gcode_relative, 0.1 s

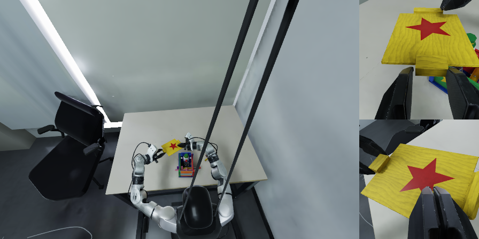R 417 51 238, 33 88 -34, 83 -44 -34, 0. L 382 162 236, 51 -76 -40, -83 -56 0, 28. Camera -77 75 1094, 65 -4 -76, -9 -100 -2

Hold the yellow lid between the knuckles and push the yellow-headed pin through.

T2 G91 G1 X0.0 Y0.0 Z0.0 A0.0 B0.0 C0.0 S13.5
